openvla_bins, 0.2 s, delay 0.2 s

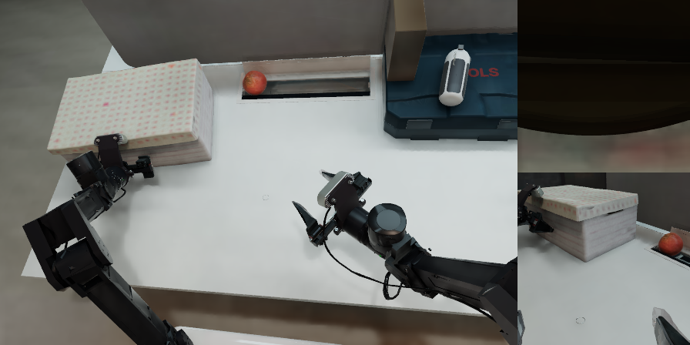R 111 39 792, -68 -49 55, 69 -69 23, 88. L -338 -30 1040, 12 -40 91, 98 -11 -17, 84. Camera 879, -19 -48 -86

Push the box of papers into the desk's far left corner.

128 128 128 128 128 128 254 125 116 136 133 130 130 245
